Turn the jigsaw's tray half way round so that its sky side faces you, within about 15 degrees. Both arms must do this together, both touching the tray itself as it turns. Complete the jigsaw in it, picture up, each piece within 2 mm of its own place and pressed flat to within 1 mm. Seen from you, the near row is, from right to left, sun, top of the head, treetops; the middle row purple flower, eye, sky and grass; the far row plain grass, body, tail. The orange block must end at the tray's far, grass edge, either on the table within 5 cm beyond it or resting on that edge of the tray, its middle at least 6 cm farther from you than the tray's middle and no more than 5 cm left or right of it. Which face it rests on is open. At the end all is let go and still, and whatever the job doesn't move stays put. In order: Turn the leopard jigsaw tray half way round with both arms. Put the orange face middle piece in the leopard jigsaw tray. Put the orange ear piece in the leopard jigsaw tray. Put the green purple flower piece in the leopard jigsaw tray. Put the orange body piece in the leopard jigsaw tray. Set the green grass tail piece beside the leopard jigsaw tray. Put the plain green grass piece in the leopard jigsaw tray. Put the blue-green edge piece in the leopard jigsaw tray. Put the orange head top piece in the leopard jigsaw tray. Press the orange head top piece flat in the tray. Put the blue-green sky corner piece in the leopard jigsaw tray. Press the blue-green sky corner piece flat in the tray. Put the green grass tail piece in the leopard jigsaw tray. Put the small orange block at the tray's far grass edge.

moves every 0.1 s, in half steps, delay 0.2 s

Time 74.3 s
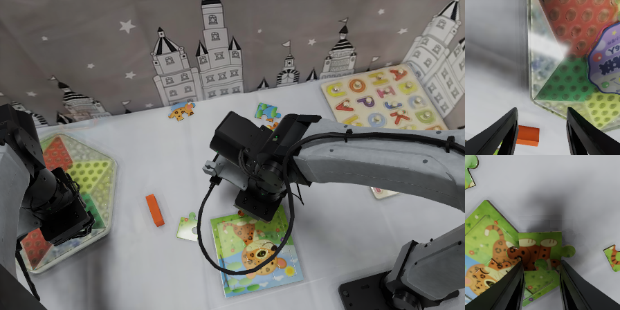C564 R509663306488599505550502586038 L432653296501600499442502581050

R504500464513622505490
R505510477513602505490
R505512489513580505490
R500508502511554505490
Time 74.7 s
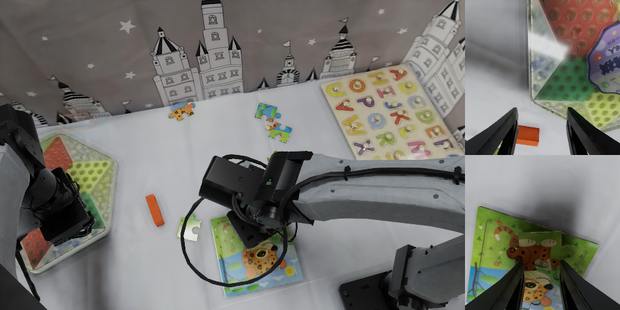C564 R510665297494599512588499548038 L432653296501600499442502581050

R490502508511532505490
R485494511513518507490
R485490513513510505490
R487488513511506505490
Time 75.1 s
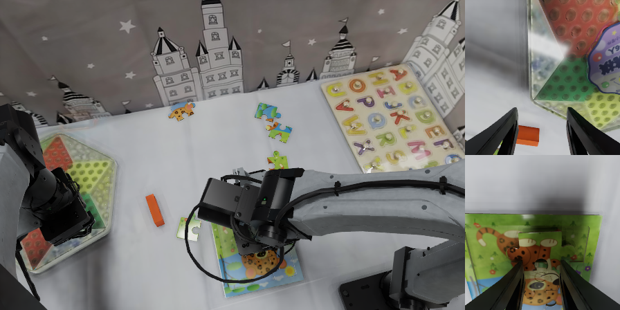C564 R512668294498599514597498524038 L432653296501600499442502581050

R489488514511504505490
R489488514511502505490
R489488514511502505490
R489488512510502502490
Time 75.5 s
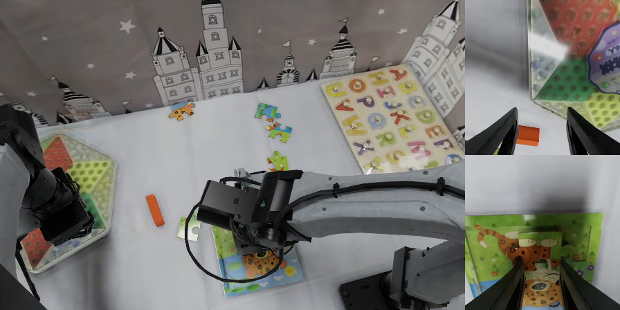C564 R511668294498599515598499521038 L432653296501600499442502581050

R490488508507500504490
R490490506
R490490506
R491490504
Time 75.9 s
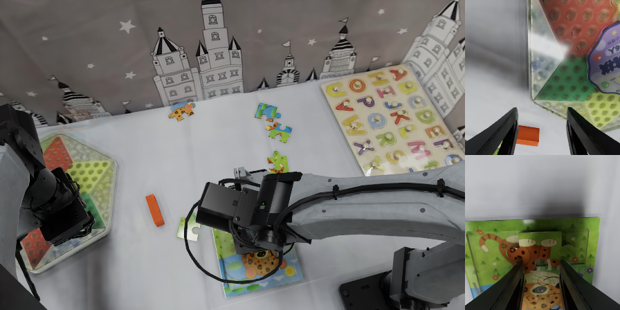C564 R511668295498598518598498521038 L432653296501600499442502581050

R491492502
R494492501
R496494501
R498496500
